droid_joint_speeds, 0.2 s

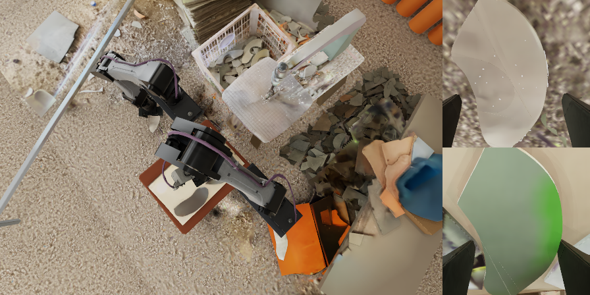R joints 110 136 40 10 -5 -60, -65 4 -183, -10 4 -99, 18 98 2, 68. L joints 110 207 101 19 8 62, -90 455 -488, 11 10 -99, 74 -67 2, 84. Camera -91 -108 747, 12 13 -98, 74 -68 0

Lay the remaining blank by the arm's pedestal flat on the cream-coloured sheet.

[0.00, 0.03, 0.01, 0.02, 0.00, 0.00, 0.69, 0.00, 0.10, 0.14, -0.04, 0.00, 0.00, 0.04]
